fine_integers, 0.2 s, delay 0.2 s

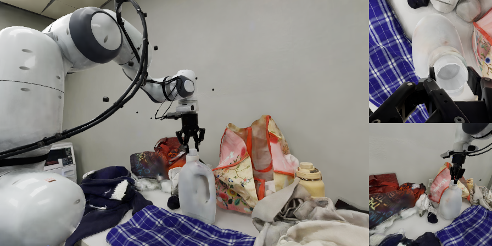R 606 63 297, 3 1 -100, 89 -45 2, 46. Camera -80 -424 445, 80 60 -3, 60 -80 -6
60572,6258,29717,26661,16426,417,4588

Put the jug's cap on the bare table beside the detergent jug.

60025,6160,26687,25100,18809,195,574
